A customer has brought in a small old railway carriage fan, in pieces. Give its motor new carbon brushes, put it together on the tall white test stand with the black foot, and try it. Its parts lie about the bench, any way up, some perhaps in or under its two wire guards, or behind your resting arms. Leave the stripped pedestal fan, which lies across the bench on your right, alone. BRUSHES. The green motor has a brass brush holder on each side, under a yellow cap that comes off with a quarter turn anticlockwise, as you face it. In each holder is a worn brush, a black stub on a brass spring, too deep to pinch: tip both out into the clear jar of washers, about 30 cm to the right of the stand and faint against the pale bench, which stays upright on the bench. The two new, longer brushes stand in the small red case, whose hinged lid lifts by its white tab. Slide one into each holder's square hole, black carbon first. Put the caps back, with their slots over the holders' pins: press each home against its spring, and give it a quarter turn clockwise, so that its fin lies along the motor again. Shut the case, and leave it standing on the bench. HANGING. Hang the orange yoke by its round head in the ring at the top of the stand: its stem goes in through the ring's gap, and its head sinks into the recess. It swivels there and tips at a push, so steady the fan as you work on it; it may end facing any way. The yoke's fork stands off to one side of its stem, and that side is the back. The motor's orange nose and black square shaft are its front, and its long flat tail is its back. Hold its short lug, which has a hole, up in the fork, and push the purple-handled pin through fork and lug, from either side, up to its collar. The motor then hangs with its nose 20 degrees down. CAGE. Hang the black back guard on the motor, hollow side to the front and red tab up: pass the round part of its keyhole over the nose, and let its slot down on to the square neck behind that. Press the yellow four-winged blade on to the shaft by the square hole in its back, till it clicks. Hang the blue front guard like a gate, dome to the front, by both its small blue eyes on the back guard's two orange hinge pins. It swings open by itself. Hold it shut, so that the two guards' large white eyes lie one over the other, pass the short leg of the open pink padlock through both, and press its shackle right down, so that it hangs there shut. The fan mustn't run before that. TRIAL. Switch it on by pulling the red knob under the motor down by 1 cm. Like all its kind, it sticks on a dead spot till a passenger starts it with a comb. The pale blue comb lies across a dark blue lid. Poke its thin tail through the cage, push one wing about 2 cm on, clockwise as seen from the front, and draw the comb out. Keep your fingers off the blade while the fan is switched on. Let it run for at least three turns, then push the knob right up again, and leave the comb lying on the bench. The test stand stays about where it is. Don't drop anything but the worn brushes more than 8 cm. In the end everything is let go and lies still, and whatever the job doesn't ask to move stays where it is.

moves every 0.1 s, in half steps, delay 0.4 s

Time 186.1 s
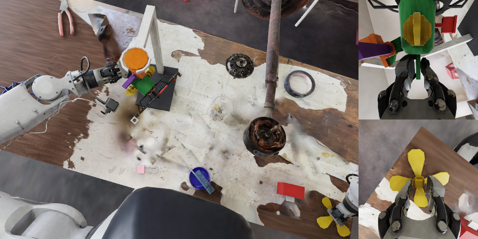C574 R645703210515587454405500470024e599586207 L464650338592516535475594522009e368612252

R500500500500500500486
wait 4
R498472501
R498442501
R487440512507498502490
R471454522512498505490
R443448536517496510490e458452474
R428436548522494513490e448446462
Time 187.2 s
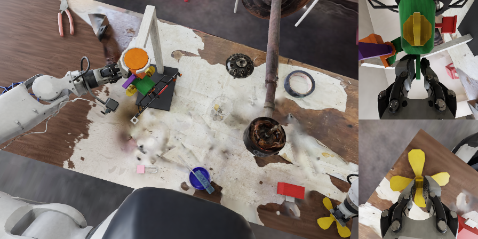C574 R645699210515587453405500470015e597584206 L464650338592516535475594522009e368612252

R421432554524494514490
R417436555525494516490
R418436557525492516490
R418436557527492516490e470476434
R418438557527494516490e479484429
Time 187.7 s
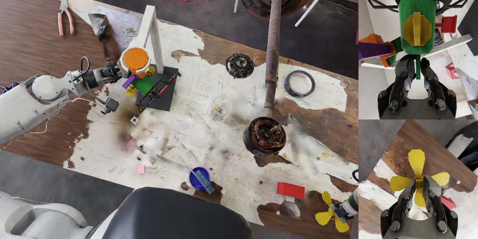C574 R633685218508594466406496467015e588572198 L464650338592516535475594522009e368612252

R414440556527492516490
R426452549523492515490
R439462541520494511490e502504454
R444468538517496510490e514512451
R459478525512496507490
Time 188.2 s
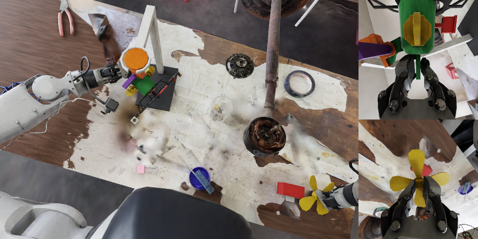C574 R611670232494599488409490461015e580565184 L464650338592516535475594522009e368612252

R459480525512496507490
R447478533515496510490e518514468
R440474539520494511490e526520464
R457482526513494509490
R458484528513496509490
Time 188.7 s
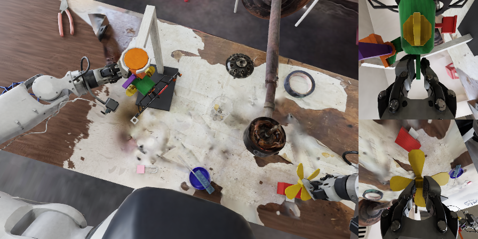C574 R597662241485599502411488455015e579566175 L464650338592516535475594522009e368612252

R445482535517496510490e522518480
R438480537518496512490e525522479
R455486524513496509490
R457488526513496509490
R445486535517494510490
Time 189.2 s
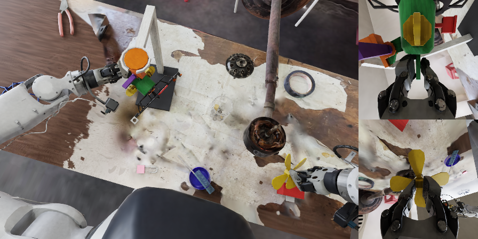C574 R585657250476596514414486451015e582568169 L464650338592516535475594522009e368612252

R436486538518494512490
R457492524510496508490
R457494524513496509490e519512501
R443494534518496512490e524516504
R433494536518494512490
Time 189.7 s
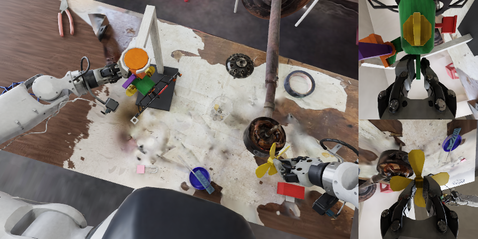C574 R571653258467590527417486446015e586571167 L464650338592516535475594522009e368612252

R456496522510494508490
R456500522510494508490
R445500533516496512490
R433502535516494514490
R456502520510496508490
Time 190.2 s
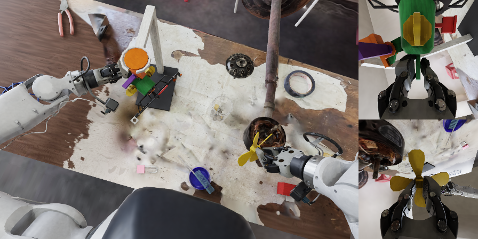C574 R559651266458583537420486442015e590574168 L464650338592516535475594522009e368612252

R456508520510496508490
R445510533515496510490
R435514534516494512490
R456512520510494508490
R455514518510494508490
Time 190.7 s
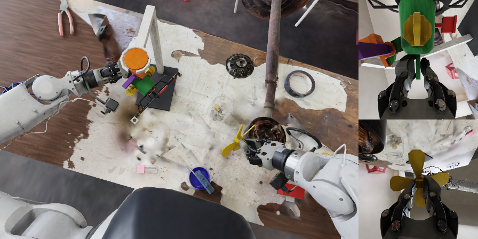C574 R546651274450574546423487438015e593576173 L464650338592516535475594522009e368612252

R444514531516496512490
R436520532516494514490
R455516518508496508490
R455516518508496508490
R444512531515494510490
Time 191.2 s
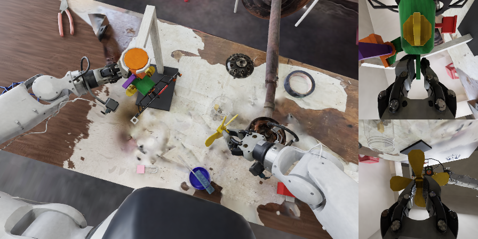C574 R534653283443562554426489434015e596578183 L464650338592516535475594522009e368612252

R436520533515494510490
R456514522510496508490
R456516520508496508490
R447516533515496510490
R436522533516494512490
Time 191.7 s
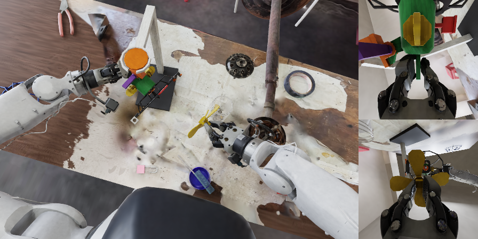C574 R520656291435548559429491430015e597581198 L464650338592516535475594522009e368612252

R458518520508496508490
R458520520510496508490e474518559
R449522532515496510490e464528574
R444532530513494509490
R460524521510496508490
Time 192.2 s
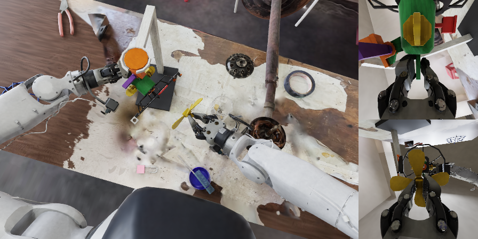C574 R508660298430535562432494427015e594586215 L464650338592516535475594522009e368612252

R467520517508498506490
R467518517508498506490e470520541
R469516515508496506490e467516538
R478516512505498503490
R490512509
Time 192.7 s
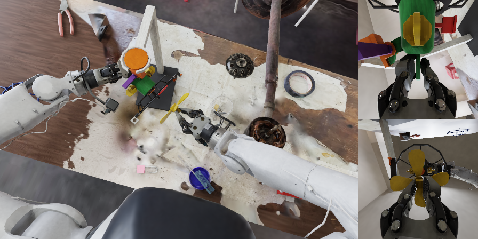C574 R497665305426522563434497425015e588593230 L464650338592516535475594522009e368612252

R488500507
R486492510
R486492510e479492508
R488494509e477490508
R488494507
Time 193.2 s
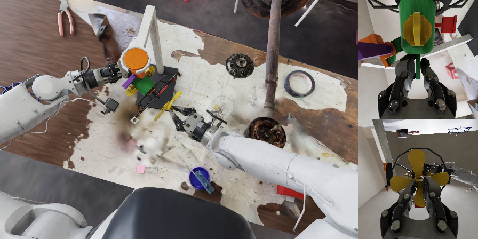C574 R492668308425517563436498424015e582597237 L464650338592516535475594522009e368612252

R490494509
R493494506
R496496501
hold
hold
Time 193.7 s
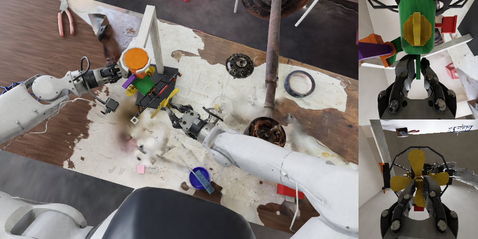C574 R489667311425517563435498424015e579596238 L464650338592516535475594522009e368612252

R496496501
R492496502
R491494505502498501490
R493494504
R493496504
R491496505
R491496505
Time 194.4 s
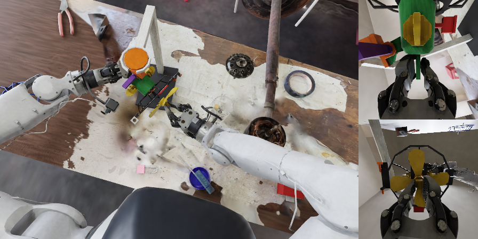C574 R488666311424517563436498424015e578596239 L464650338592516535475594522009e368612252

R493496504
R491496505
R491496506
R489496507
R488494509
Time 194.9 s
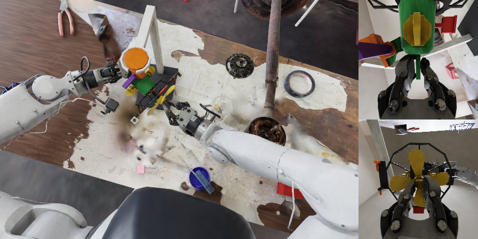C574 R487665312424516563436499423015e577596239 L464650338592516535475594522009e368612252

R491496505
R491496505
R489496507
R488494507
R488494507
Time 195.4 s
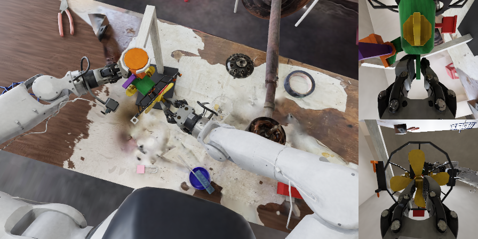C574 R485664314424516563436499423015e576596240 L464650338592516535475594522009e368612252

R491496506
R495498503
R496498501
R496496499
R496496499
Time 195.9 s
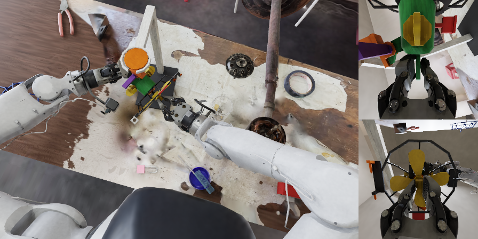C574 R483663316424516563436499423015e575596241 L464650338592516536475594522009e368612252

R496496499
R496498499
R496498499
R496496499
R496496499
R496496499
R496498499
R496498499
R496496499
R496496499500500500514
R496498499500500500514
R498498499500498500511
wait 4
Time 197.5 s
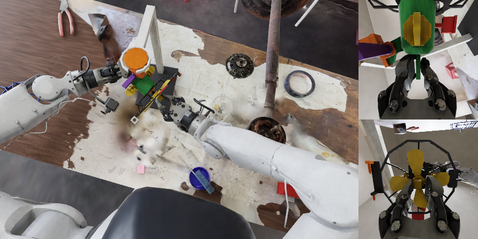C574 R482663316424516563436498423027e575596241 L464650338592516536475594522008e368612252

R523492484
R547488465
R555490458
R548492462
R538494471
R521498486 L507500504500514500493
R507500496e491490498 L515500509500528500493
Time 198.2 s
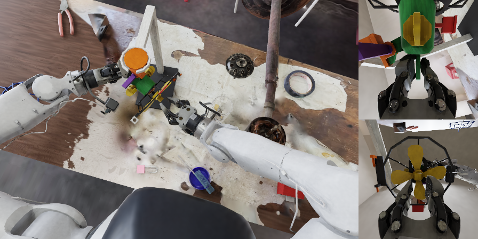C574 R488661311424516562437499423028e578594237 L464650338592516536475594522008e368612252

Re488490501 L515502517503530503493
R499504496 L517502516502530501493
R501504498 L518502514502528501493
L516502512502524501493
L513502509501520502493
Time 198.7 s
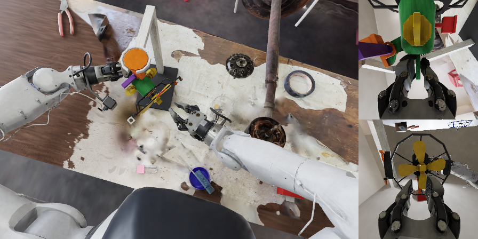C574 R494660307424516563436499423028e582591232 L466650338596516523478594525008e373609258

L514502507501520502493
L514500507502520499493
L514500507502520499493
L510502506502512499493
L505502505
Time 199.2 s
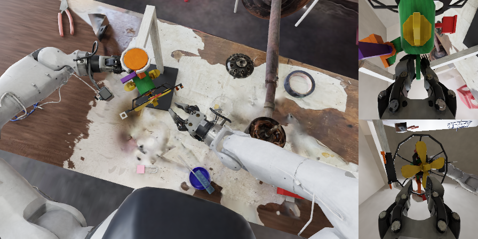C574 R494660307424516563436499423028e582590233 L469650340599517500484594530009e385609271

hold
hold
hold
hold
L501500502500500500516
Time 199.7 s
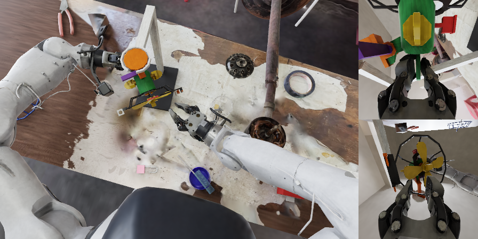C574 R494660307424516563436498423028e582590233 L472649340598516489488594532009e391612276

L501500502498500501516
L501500502500500500512
hold
hold
hold
hold
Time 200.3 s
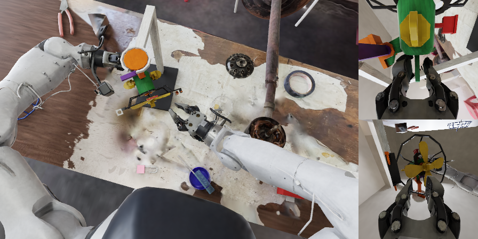C574 R494660307424516563436498423028e582590233 L472650340598516488488594532022e391612277

L470492504
L440488508
L425488514
L446504521496494507500
L464520526493490514500
L467540525494486524500
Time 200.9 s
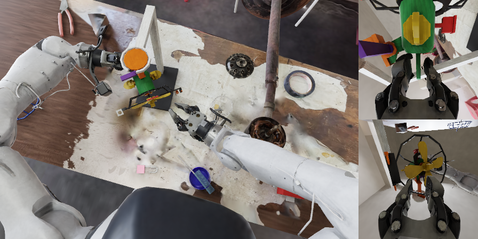C574 R494660307424516563436498423028e582590233 L468649340598516487489594532023e391612276

L464550526494480531500
L457548518496478530500
L452550513498476530500
L469528506498486517500
L465522501500488515500
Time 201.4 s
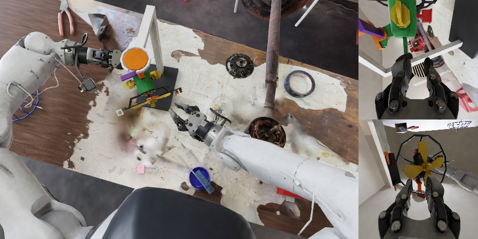C574 R494660307424516563436498423028e582590233 L457655346596529495473593527023e389612275

L449536503501482520500
L453532502501484518500
L452528500500486516500
L442530501503486520500
L437532498503484520500
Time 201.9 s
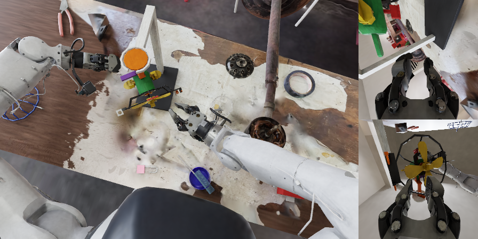C574 R494660307424516563436498423028e582590233 L446666349586549510450584519023e384607270

L439526498503484518500
L437524496503486518500
L432524495505486517500
L456514497503490510500
L455510495503490510500
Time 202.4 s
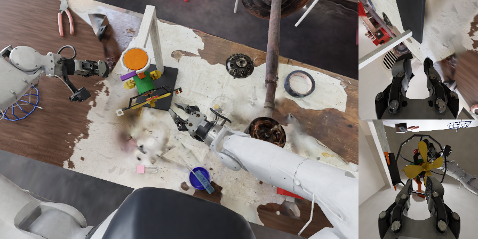C574 R494660307424516563436498423028e582590233 L432675349574564522433573513023e378605263

L440514493504490515500
L431518489504488515500
L455510495505490509500
L456504491504492507496e482504470
L442506484506490513495e477508459
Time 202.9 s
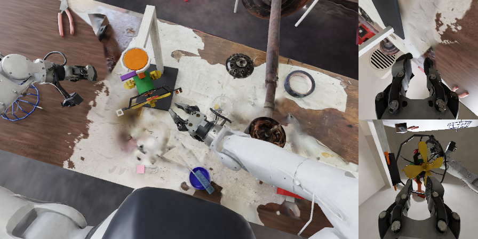C574 R494660307424516563436498423028e582590233 L417681348561573530422562507023e372605256

L431508481506488515500
L461500488504494507500
L461496488506494507500
L442502478505492511500
L433504472506490513500
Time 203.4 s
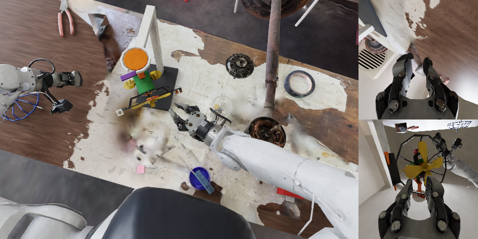C574 R494660307424516563436498423028e582590233 L401685345547579538414550502019e367606247

L454500483505492509500
L453504479503494510500
L442504476504492514500
L431506473504490515500
L456504481503494510500
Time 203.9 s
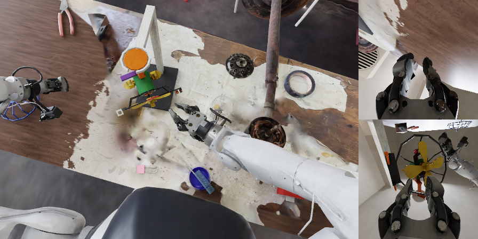C574 R494660307424516563436498423028e582590233 L388686340537581545409542498019e365601240

L453506479503492510500
L440504479506492513500
L431508473504490515500
L454506481503492510500
L455506479503494510500
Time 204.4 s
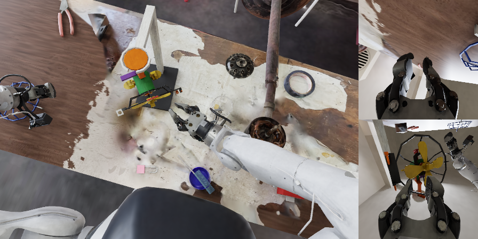C574 R494660307424516563436498423028e582590233 L374687335525583550406533493019e367594237

L442506476505492511500
L432508470504490514500
L453506479503494510500
L456504476503494510500
L444504469505492511500
